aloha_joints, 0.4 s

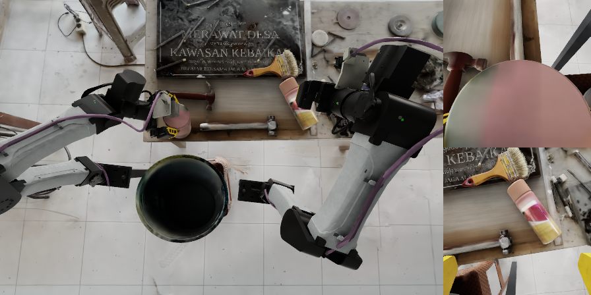R joints -12 77 98 -83 -6 -10, 276 -352 323, 48 1 -88, 0 -100 -1, 94. L joints -35 79 46 -20 35 32, 219 43 139, 8 -75 -66, -99 -16 6, 86. Camera 59 -98 817, 12 -3 -99, 11 -99 4
[-0.610, 1.378, 0.801, -0.353, 0.604, 0.565, 0.92, -0.213, 1.345, 1.718, -1.456, -0.111, -0.183, 1.00]

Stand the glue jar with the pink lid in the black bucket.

[-0.606, 1.332, 0.894, -0.428, 0.639, 0.569, 0.48, -0.213, 1.345, 1.718, -1.456, -0.111, -0.183, 1.00]
